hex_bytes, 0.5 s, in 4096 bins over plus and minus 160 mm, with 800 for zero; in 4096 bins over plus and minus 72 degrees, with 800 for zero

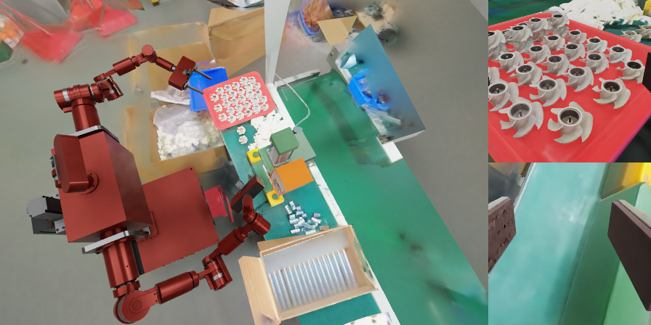R 9 1159 273, -3 79 62, 66 -45 60, 50. L -203 1135 782, 89 25 -38, -39 0 -92, 88. Camera 1241, 0 95 30, 100 0 0

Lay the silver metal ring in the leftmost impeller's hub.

80080080080080080077C83B7E67C67FE8007FE105
